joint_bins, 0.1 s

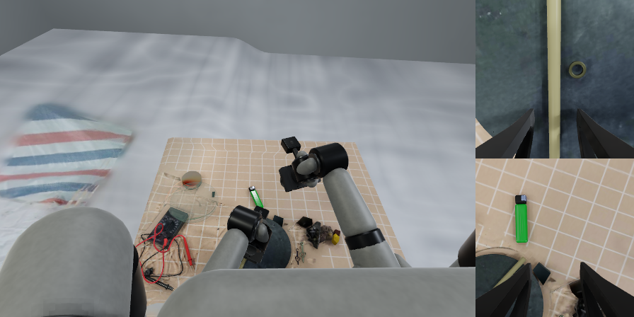R joints 7 9 -16 -122 0 82 -4, 509 -99 169, 46 15 -88, 30 -95 0, 43. L joints 21 9 -31 -114 -6 84 4, 346 29 37, 14 -7 -99, -45 -89 0, 37. Torso joints 560. Base. Camera 63 61 738, 69 0 -73, -1 -100 0

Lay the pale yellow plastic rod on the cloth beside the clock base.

128 128 128 128 128 128 128 125 128 128 128 128 128 128 128 99 128 128 128 128
